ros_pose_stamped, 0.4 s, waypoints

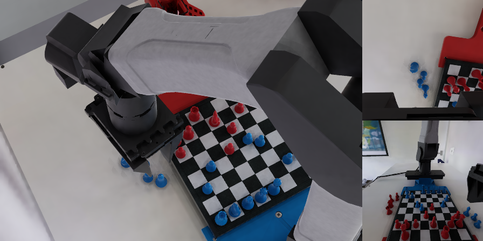R 213 116 74, 2 1 -100, 15 -99 -1, 29. Camera -13 210 785, 34 -20 -92, -50 -87 0
pose: {position: {x: 0.2127, y: 0.1157, z: 0.0736}, orientation: {x: -0.997, y: -0.076, z: -0.008, w: 0.004}}
gripper: {position: 0.0291}

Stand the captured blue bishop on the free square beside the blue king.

pose: {position: {x: 0.2084, y: 0.1154, z: 0.0551}, orientation: {x: -0.997, y: -0.072, z: 0.010, w: -0.001}}
gripper: {position: 0.0289}
